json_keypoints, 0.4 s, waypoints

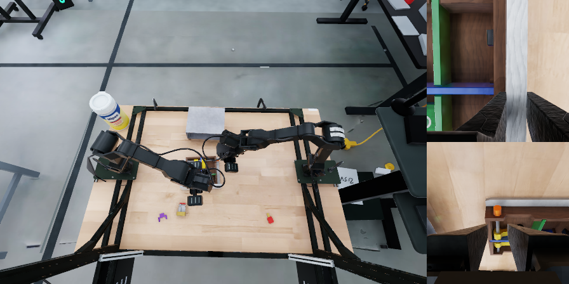R 49 -25 74, -2 49 -87, -100 -5 -1, 24. L -92 79 71, 1 -26 -97, -100 -6 1, 12. Camera -243 14 920, 40 1 -92, 2 -100 0
{"right": {"points": [51.1, -83.4, 178.5, 70.9, -23.6, 74.0, 27.5, -25.9, 73.5]}, "left": {"points": [-93.3, 109.9, 187.2, -108.1, 78.3, 71.2, -76.1, 80.2, 71.1]}}

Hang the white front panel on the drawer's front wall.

{"right": {"points": [51.4, -83.6, 178.4, 71.0, -23.5, 74.0, 27.4, -26.0, 73.5]}, "left": {"points": [-94.7, 110.1, 185.9, -115.9, 77.7, 69.9, -69.0, 80.9, 70.0]}}
